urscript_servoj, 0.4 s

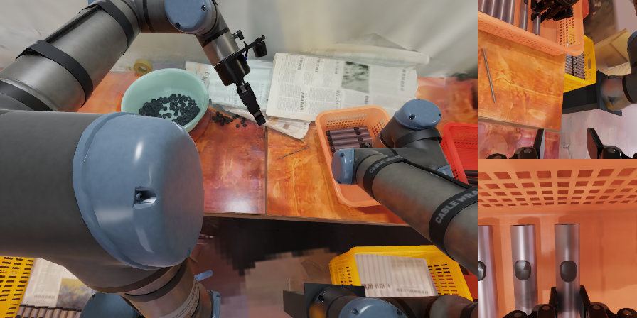R joints -87 -95 -133 -42 87 85, 407 -376 29, 0 -5 -100, -99 -13 0, 23. L joints -91 -110 -84 -114 59 84, 460 -31 234, -53 -51 -68, -76 -7 64, 44. Camera 74 -2 750, 46 4 -89, 5 -100 -2
servoj([-1.5127, -1.6620, -2.3241, -0.7258, 1.5246, 1.4872]) # right
rq_move(189) # right
servoj([-1.5848, -1.9140, -1.4612, -1.9877, 1.0256, 1.4668]) # left
rq_move(127) # left

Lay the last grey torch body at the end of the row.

servoj([-1.5081, -1.7226, -2.2654, -0.7220, 1.5266, 1.4939]) # right
rq_move(254) # right
rq_move(128) # left
